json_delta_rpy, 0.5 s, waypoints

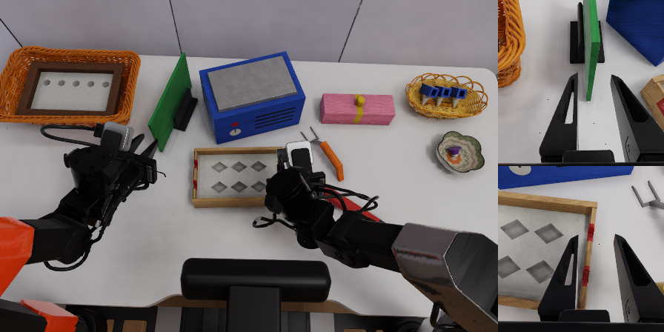R 320 -70 80, 82 14 -56, 18 -98 1, 28. L 354 209 99, 88 -25 -41, -26 -96 1, 26. Camera 18 8 744, 41 0 -91, 4 -100 2

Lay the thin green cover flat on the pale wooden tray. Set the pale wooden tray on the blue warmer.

{"right": {"position": {"x": 4.8, "y": 15.4, "z": -4.7}, "rotation": {"roll": 0.4, "pitch": -1.3, "yaw": -4.2}}, "left": {"position": {"x": 0.0, "y": 0.0, "z": 0.3}, "rotation": {"roll": 0.0, "pitch": -0.1, "yaw": 0.0}}}
